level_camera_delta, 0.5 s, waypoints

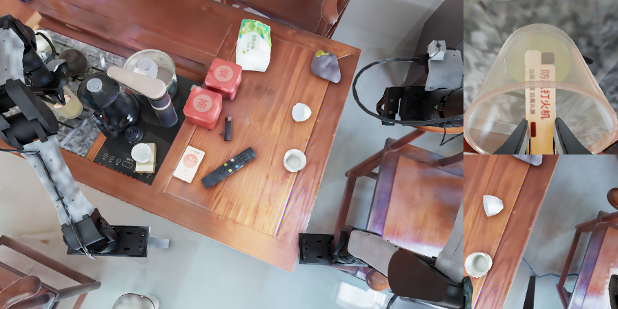R 352 503 266, 2 88 47, 100 -2 -1, 98. L -518 783 425, 0 97 -22, 100 0 -1, 19. Camera 819, 1 95 31, 100 -1 0

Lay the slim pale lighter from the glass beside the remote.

R500500500 L520400464531504500495
